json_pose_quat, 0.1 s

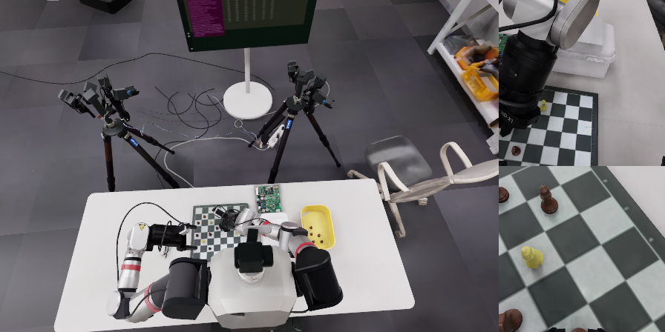R 361 132 49, 32 50 -81, 85 -53 0, 11. L 215 249 293, 1 -85 -53, -98 -10 15, 86. Camera -90 7 1497, 48 -2 -88, -6 -100 -1
{"right": {"position": [0.361, 0.132, 0.049], "rotation": [0.148, -0.832, -0.461, -0.272], "gripper": 0.011}, "left": {"position": [0.215, 0.249, 0.293], "rotation": [0.370, 0.672, -0.559, 0.313], "gripper": 0.086}}

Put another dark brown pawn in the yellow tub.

{"right": {"position": [0.361, 0.132, 0.055], "rotation": [0.149, -0.832, -0.461, -0.271], "gripper": 0.000}, "left": {"gripper": 0.047}}
